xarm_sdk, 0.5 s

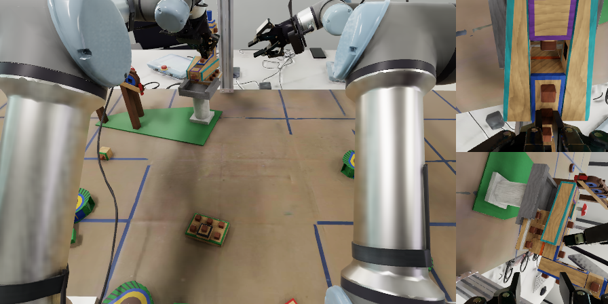R 860 -107 250, 9 87 -49, -17 50 85, 43. L 854 68 234, 42 -11 -90, 27 96 1, 13. Camera -67 -31 587, 74 2 -67, 2 -100 -1
right.set_servo_cartesian([859.8, -106.7, 249.8, 119.7, 11.3, -179.8])
right.set_gripper_position(421)
left.set_servo_cartesian([854.2, 67.9, 234.3, 179.5, 25.5, 164.1])
left.set_gripper_position(129)

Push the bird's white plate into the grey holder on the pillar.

right.set_servo_cartesian([859.7, -106.6, 249.7, 119.7, 11.3, -179.8])
right.set_gripper_position(427)
left.set_servo_cartesian([853.4, 68.2, 234.3, 179.3, 25.3, 164.0])
left.set_gripper_position(321)
